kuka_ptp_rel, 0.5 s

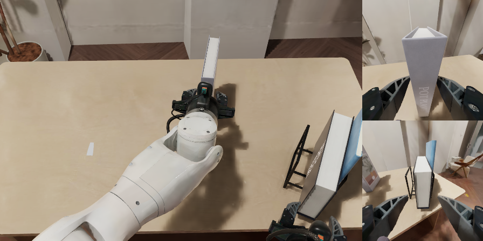R joints -120 -77 90 -129 24 25 -36, 404 -312 138, 86 -36 -36, -39 -92 -2, 70. L joints 38 -104 -45 -37 -39 14 33, 704 -78 150, 91 -8 -39, -9 -100 0, 49. Camera 90 -61 831, 61 5 -79, 8 -100 0

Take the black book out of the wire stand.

R: PTP_REL {A1 4.31, A2 1.66, A3 1.51, A4 5.14, A5 1.68, A6 -0.08, A7 3.15}
R: GRIP(69.9)
L: PTP_REL {A1 -0.03, A2 0.10, A3 0.11, A4 -0.07, A5 -0.21, A6 0.03, A7 0.01}
L: GRIP(49.6)
